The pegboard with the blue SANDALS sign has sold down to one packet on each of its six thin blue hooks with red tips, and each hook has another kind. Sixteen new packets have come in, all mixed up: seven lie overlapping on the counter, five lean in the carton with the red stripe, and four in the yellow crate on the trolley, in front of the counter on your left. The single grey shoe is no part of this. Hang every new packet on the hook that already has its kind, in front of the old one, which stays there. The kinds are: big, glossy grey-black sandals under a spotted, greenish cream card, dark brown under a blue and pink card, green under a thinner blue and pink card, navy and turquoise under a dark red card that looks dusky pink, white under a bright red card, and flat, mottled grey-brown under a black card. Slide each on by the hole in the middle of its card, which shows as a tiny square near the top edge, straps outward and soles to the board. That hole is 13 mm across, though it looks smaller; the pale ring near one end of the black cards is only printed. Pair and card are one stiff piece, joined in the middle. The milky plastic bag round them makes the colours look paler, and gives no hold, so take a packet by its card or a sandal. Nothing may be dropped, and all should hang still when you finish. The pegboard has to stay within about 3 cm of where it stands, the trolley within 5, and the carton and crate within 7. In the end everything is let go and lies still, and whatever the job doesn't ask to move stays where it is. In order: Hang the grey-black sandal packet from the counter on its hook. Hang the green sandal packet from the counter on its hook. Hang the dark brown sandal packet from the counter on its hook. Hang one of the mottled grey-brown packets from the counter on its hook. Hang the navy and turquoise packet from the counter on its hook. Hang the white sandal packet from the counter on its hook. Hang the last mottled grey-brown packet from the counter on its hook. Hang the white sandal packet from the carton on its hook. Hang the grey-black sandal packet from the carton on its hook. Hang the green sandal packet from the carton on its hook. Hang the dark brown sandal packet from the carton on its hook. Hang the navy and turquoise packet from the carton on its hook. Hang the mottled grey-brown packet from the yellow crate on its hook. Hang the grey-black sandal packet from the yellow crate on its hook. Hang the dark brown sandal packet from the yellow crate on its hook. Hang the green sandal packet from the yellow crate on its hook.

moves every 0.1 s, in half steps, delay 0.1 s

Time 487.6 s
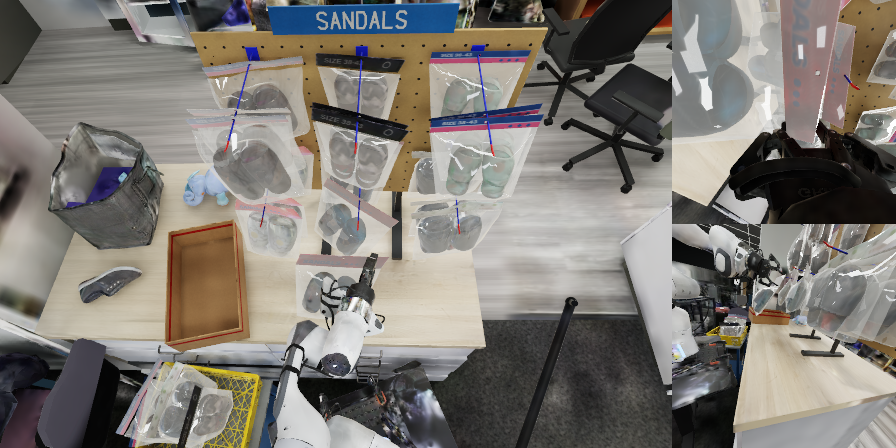C561 R512768369529536589514407533055e468733209

R564444506511508488490
R560438511509508489490
R550434512510506491490
R544428516508506491490
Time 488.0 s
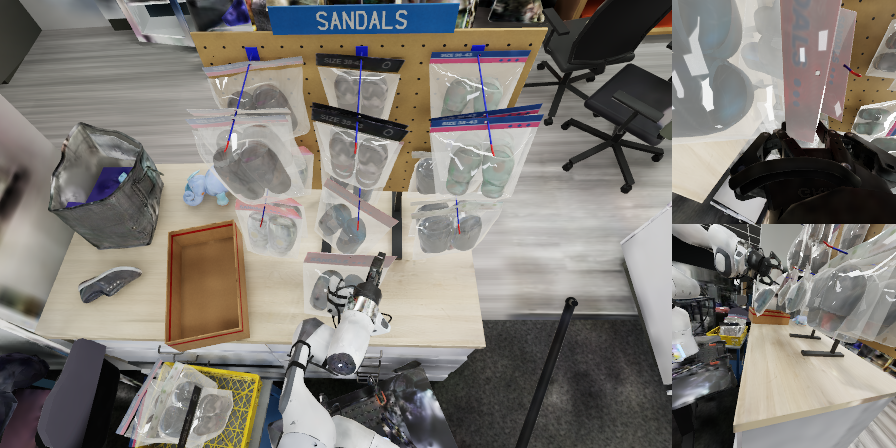C561 R516767369531534589513406531055e470731211

R539432513508504491490
R538440509508504491490e498494515
R538448507506504492490
R537452506507504494490
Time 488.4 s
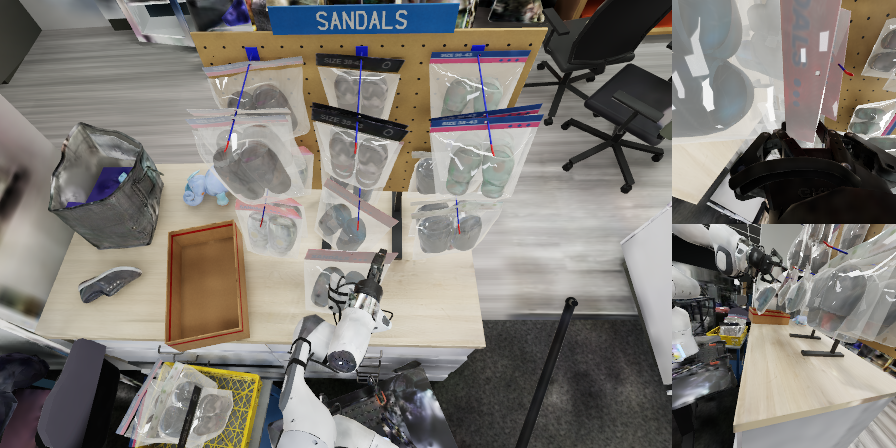C561 R517764370532533589512406530055e469730212

R537452504507506494490
R537450504507506496490
R532456503507504496490
R523470501505504496490
